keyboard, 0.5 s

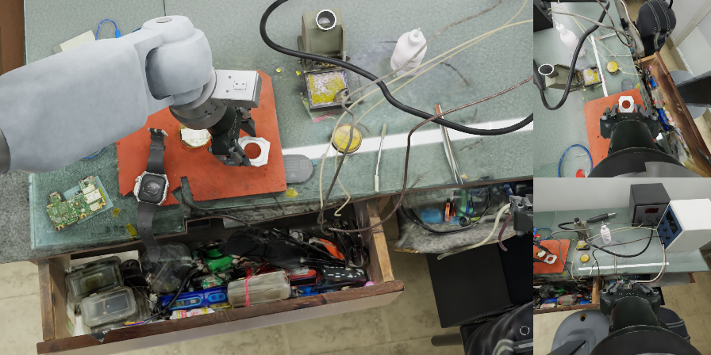R 348 990 252, -3 88 47, 100 0 7, 20. L -24 1083 354, 31 95 -4, -14 0 -99, 47. Camera 1132, 0 96 27, 100 0 0

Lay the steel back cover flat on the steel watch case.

R> x1 L> a44 r2 s18 q26 x10
